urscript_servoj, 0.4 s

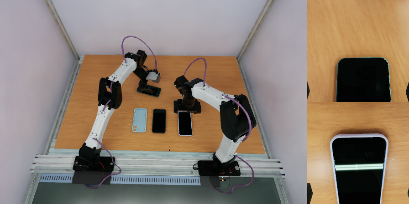R joints 29 101 72 -60 3 31, 278 -155 70, 3 -4 -100, -1 -100 4, 92. L joints -21 153 144 -75 38 86, 462 25 59, -13 -61 -78, -95 30 -7, 92. Camera -197 4 928, 53 2 -85, 3 -100 0
servoj([0.5013, 1.7625, 1.2487, -1.0414, 0.0459, 0.5332]) # right
rq_move(1) # right
servoj([-0.3597, 2.6746, 2.5170, -1.3006, 0.6653, 1.5006]) # left
rq_move(2) # left

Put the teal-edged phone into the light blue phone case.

servoj([0.2895, 1.5538, 1.2283, -1.2165, 0.0408, 0.3182]) # right
rq_move(0) # right
servoj([-0.3684, 2.6236, 2.4880, -1.2993, 0.6168, 1.4692]) # left
rq_move(0) # left
